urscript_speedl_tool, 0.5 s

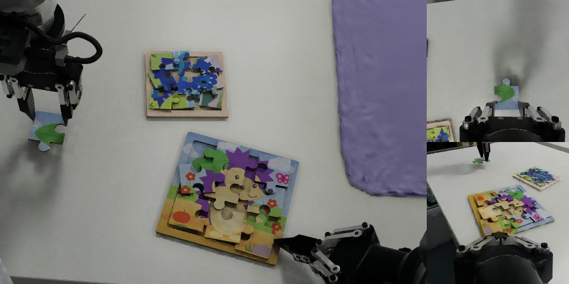R 171 838 382, -69 57 45, 55 0 84, 0. L -114 817 527, 3 100 2, -99 3 12, 39. Camera 851, 9 85 52, 99 -11 0

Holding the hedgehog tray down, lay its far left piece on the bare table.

speedl(in_tool([0.000, 0.000, 0.000, 0.00, 0.00, 0.00]), a=5) # right
rq_move(255) # right
speedl(in_tool([0.002, 0.034, 0.012, 0.00, 0.00, 0.00]), a=5) # left
rq_move(164) # left
